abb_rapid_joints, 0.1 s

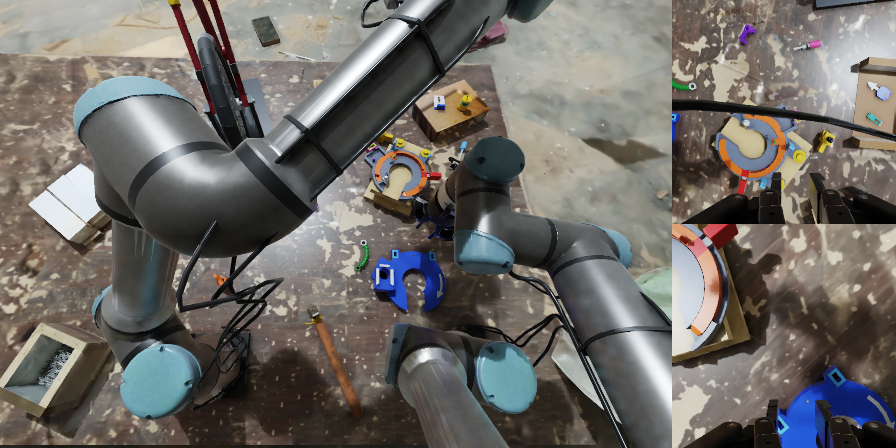R joints 79 -113 138 -116 -90 -147, 313 -232 136, 0 0 -100, -69 -72 0, 34. L joints 41 -53 37 -75 -91 31, 585 -164 357, 0 -1 -100, 99 17 0, 27. Camera 82 12 780, 36 -3 -93, -1 -100 2
T_ROB_R: MoveAbsJ [78.9,-112.9,138.1,-115.7,-90.1,-147.2], vmax, fine, tool0;
T_ROB_R: g_MoveTo 33.8;
T_ROB_L: MoveAbsJ [41.3,-52.7,36.6,-74.7,-90.5,31.5], vmax, fine, tool0;
T_ROB_L: g_MoveTo 26.5;

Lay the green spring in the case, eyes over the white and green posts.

T_ROB_R: MoveAbsJ [96.2,-107.3,140.4,-123.1,-90.1,-149.5], vmax, fine, tool0;
T_ROB_R: g_MoveTo 33.9;
T_ROB_L: MoveAbsJ [41.5,-52.5,36.2,-74.4,-90.5,31.6], vmax, fine, tool0;
T_ROB_L: g_MoveTo 27.0;
